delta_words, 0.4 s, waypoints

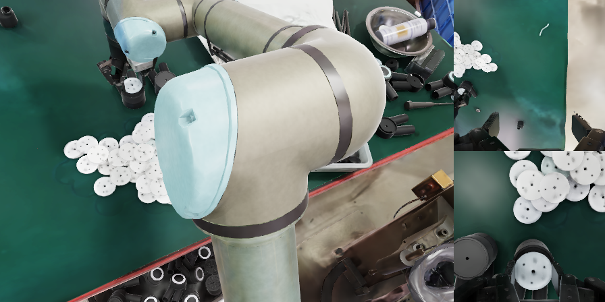R -137 714 587, 0 100 1, -84 0 -54, 46. L -385 334 187, -14 86 49, -95 1 -30, 87. Camera 781, 12 86 50, 99 -14 0

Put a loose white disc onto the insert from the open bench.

R down 15 near 1 ccw 1 close 9
